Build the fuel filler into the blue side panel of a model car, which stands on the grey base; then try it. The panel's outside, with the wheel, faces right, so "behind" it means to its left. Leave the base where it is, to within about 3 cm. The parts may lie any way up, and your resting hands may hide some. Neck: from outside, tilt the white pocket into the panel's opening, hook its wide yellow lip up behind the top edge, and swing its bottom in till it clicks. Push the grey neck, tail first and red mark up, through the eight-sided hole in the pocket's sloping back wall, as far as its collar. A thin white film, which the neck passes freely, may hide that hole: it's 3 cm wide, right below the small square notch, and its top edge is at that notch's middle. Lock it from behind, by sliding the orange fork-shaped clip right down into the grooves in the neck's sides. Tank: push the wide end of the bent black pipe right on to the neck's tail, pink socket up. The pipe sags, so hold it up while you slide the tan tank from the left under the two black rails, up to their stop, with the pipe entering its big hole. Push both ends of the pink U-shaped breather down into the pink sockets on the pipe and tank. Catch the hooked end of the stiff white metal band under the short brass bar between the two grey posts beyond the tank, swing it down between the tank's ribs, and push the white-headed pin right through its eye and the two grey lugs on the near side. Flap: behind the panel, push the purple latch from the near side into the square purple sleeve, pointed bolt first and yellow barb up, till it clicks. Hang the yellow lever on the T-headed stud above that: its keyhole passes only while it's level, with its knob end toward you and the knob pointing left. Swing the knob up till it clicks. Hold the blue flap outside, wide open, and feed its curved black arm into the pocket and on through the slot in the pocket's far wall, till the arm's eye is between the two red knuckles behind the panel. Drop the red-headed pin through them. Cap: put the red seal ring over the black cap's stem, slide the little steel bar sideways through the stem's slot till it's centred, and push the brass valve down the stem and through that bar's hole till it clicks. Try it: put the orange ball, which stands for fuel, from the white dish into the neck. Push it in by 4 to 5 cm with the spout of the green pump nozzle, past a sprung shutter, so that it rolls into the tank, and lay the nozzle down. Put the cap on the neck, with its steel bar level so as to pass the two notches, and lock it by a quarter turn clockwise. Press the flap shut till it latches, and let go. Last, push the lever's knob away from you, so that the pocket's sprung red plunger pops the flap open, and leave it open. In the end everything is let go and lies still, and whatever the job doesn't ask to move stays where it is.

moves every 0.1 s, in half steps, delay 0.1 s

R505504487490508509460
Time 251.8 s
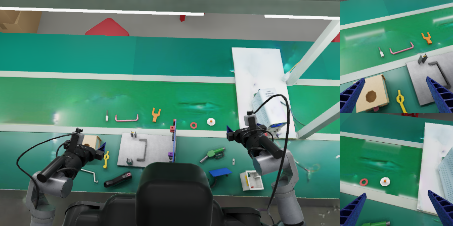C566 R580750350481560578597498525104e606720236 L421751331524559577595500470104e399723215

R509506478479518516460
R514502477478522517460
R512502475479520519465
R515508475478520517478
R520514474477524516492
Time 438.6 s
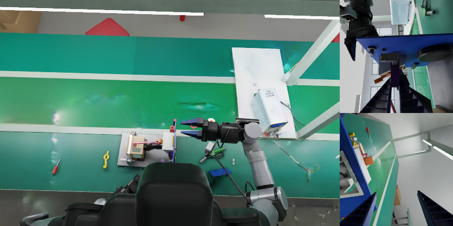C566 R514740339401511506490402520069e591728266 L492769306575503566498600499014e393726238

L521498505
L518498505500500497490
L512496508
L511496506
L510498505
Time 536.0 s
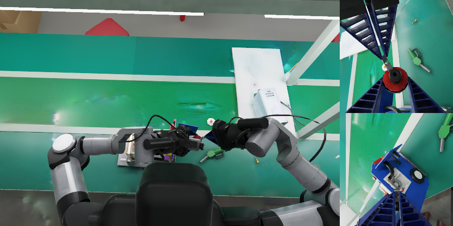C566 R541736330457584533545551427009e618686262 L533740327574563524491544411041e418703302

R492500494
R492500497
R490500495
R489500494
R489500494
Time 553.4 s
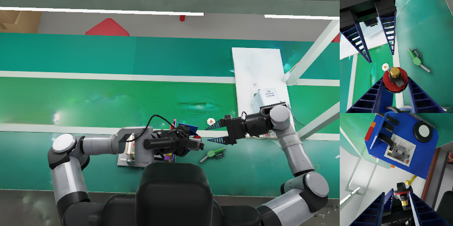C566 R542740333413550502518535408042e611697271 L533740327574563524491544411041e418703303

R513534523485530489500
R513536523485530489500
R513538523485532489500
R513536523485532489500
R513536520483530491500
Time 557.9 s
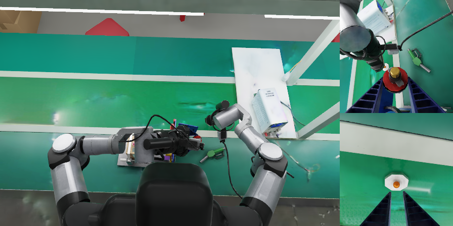C566 R562801374496597526402501482022e585704295 L533740327574563524491544411041e418703303

R500514500
R500512500
R500512503
R500514503
R500514503
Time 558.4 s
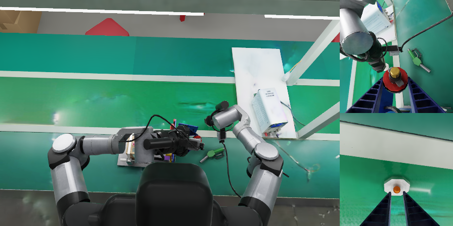C566 R562804374496597525402501481022e583706296 L533740327574563524491544411041e418703303

R500510500
R500504500500500500479
R500502500500500500479
R497500500500500500489
R497500500500500500489
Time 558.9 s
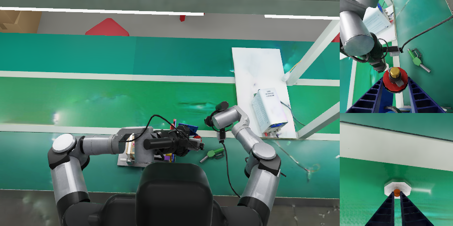C566 R562805374496597525402501482012e582706296 L533740327574563524491544411041e418703302

R497500500500500500489
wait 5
R500472497501498501490 L482486492
R500444497 L464470487
R499438487508486509490 L458462484
R490444474514476515490 L457462483
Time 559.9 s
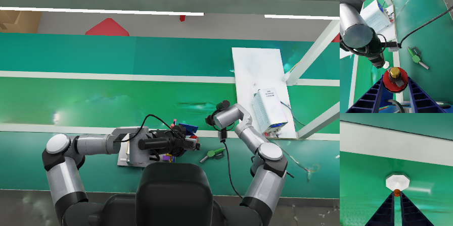C566 R561796373492596528403499477012e590702293 L527735325574563524491544411041e414700302

R498454459513474518490 L476478489
R488454460516470521490 L494494497
R493454460515472519490
R493454457515472519490
R495454462518472519490e545494440
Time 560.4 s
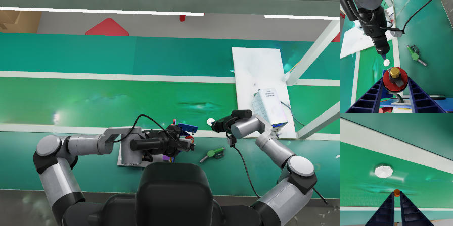C566 R559784363468588535414488451012e606696279 L524732324574563524491544411041e409697300

R497456462516474518490
R492456461515474519490
R487458463515474519490
R480466464515474519490
R475468464516474518490
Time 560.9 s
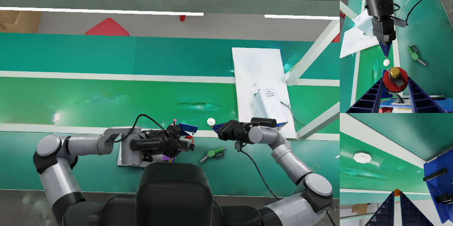C566 R554773352444575535434484427012e613698267 L524733324574563524491544411041e409697300

R465474465516474518490
R456478464515474519490
R449482465515474519490
R448486467515474519490
R470492482508486512490
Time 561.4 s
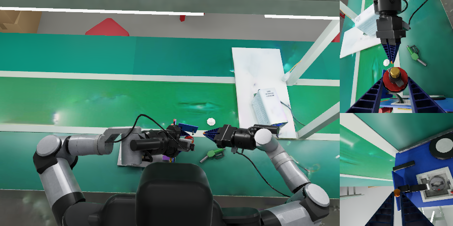C566 R541768341424559527459487410012e612705262 L524733324574563524491544411041e409697300

R471494483508486512490
R452488474515478516490
R465494480508486512490
R468492483509486510490
R453488475514478515490
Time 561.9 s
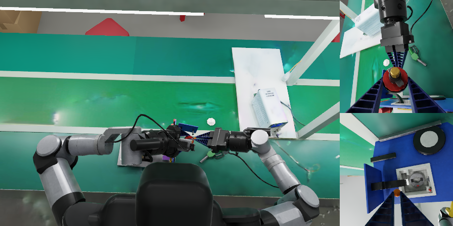C566 R531766336414548519474492404012e608713262 L524733324574563524491544411041e409697300

R464492481508484512490
R467492484509486510490
R457492480511482512490
R463492483508484512490
R471504494504494504490
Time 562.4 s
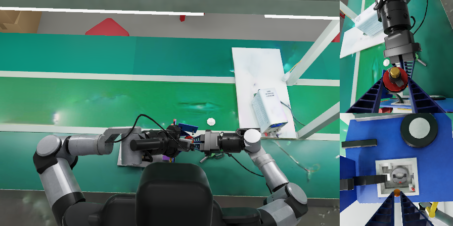C566 R520764329407537507492499400012e602718265 L524733324574563524491544411041e409697300

R472510502501498501490
R472508499
R479508500
R483508502
R486504502
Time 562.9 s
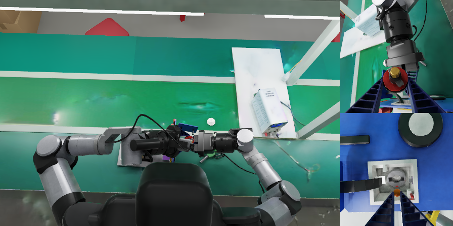C566 R513766329407536506493500400012e599721267 L524733324574563524491544411041e409697300

R489504502
R490504501501500501490e489510500
R492502500e489510500
R496502504
R496504504
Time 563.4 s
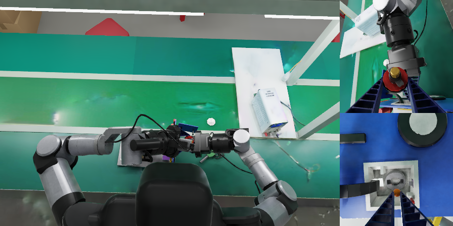C566 R510767329407535506494500400012e597723267 L524733324574563524491544411041e409697300

R496504504
hold
hold
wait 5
R496502501
R492502500
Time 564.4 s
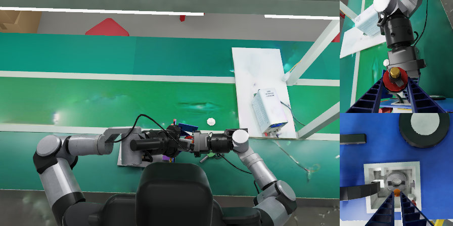C566 R509767329407536506493500400012e596723267 L524733324574563524491544411041e409697300

R489504500
R492502500
R490502501
R490504501
R489504500
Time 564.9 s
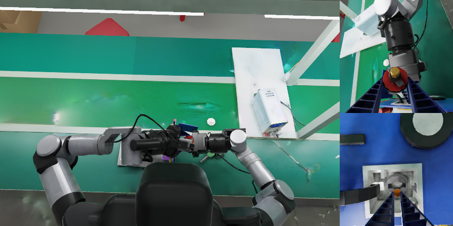C566 R507768329407535506493500400012e595724268 L524733324574563524491544411041e409697300

R493502501
R492502500
R490504501
R492502500
R490502501
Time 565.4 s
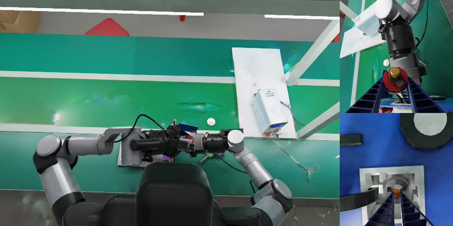C566 R505769330407536506493500400012e594725268 L524733324574563524491544411041e409697300

R489504500
R489504500
R489504500
R492502500
hold
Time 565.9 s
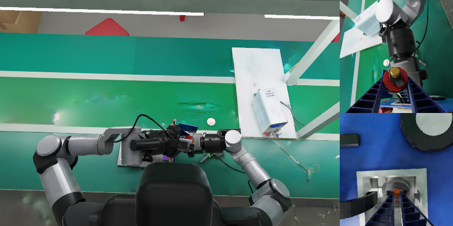C566 R502770330407536506493500400012e593726269 L524733324574563524491544411041e409697300

hold
hold
R500500500500498500514
R500500500500498500506
hold
hold
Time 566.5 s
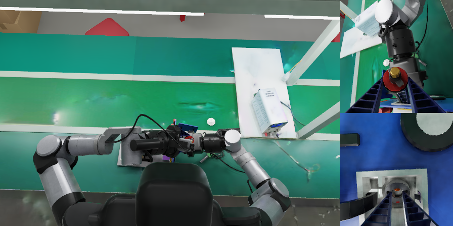C566 R502770330407536506494500400018e592726269 L524733324574563524491544411041e409697300

hold
hold
hold
R514494501
R527488500
R550480501
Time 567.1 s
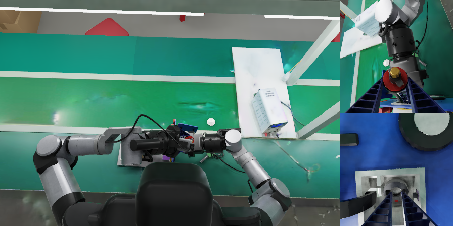C566 R505769330407536505494500400018e594724269 L524733324574563524491544411041e409697300

R562476497
R550482501
R550496501502498490540
R565506500505492482540
R544502503503494486540
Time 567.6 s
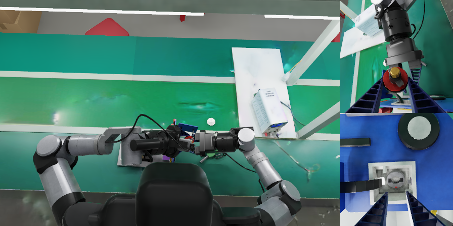C566 R520767328409541503498501400051e600719268 L524733324574563524491544411041e409697300

R542512507504494483525
R558524504505488473512
R544516506504492480500
R541516503504492480500
R559526500504488472500
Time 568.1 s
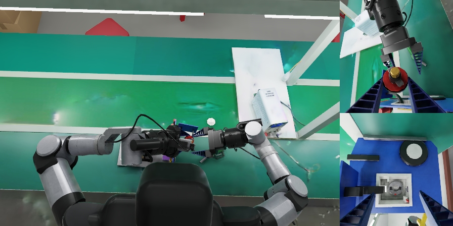C566 R531771329418557498506505400075e603713271 L524733324574563524491544411041e409697300

R542516505504494480500
R539516505504492480500
R558526501504488472500
R544514506504494480500
R541516503504492480500
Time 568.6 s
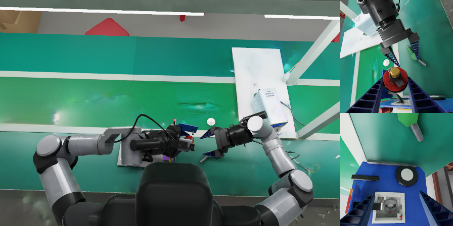C566 R543776330431572494515506401075e605707275 L524733324574563524491544411041e409697300

R559524503504488472500
R542514505502492482500
R541516503504492480500
R559526503504488472500
R541514503502492482500
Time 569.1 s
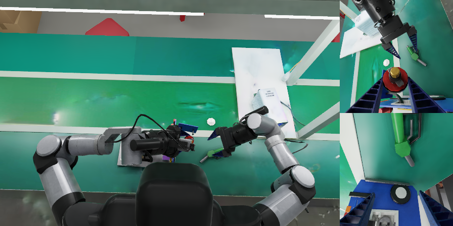C566 R556782330450586491526504404075e605703277 L524733324574563524491544411041e409697300

R535512503504494483500
R547518503504492478500
R542514505504492480500e498500504
R523508501502496490500e497504500
R515506502502496493500
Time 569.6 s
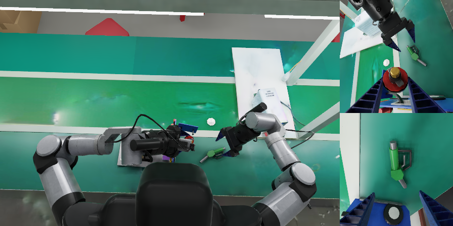C566 R565785331464593490532502405075e605701279 L524733324574563524491544411041e409697300

R521508502502496490500
R521506502502496490500
R520506501502496490500
R515504502502498493500
R513504502500498494500
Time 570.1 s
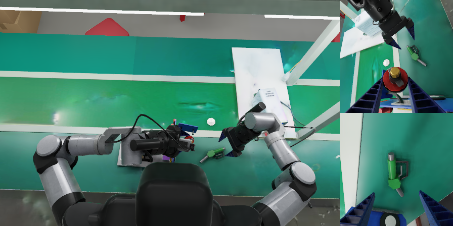C566 R570787331471595490536501407075e605701279 L524733324574563524491544411041e409697300

R513504502502498493500
R513504502502498493500
R513504502500498494500
R507502502
hold
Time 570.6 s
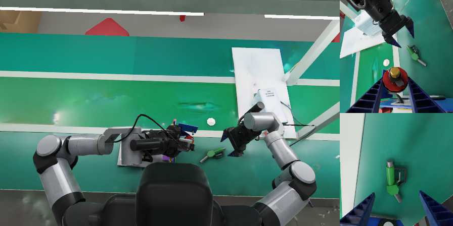C566 R573788331476597490537500407075e604701280 L524733324574563524491544411041e409697300

hold
hold
R496522498500500500485
R487544495500500500485
R492534494500500500492
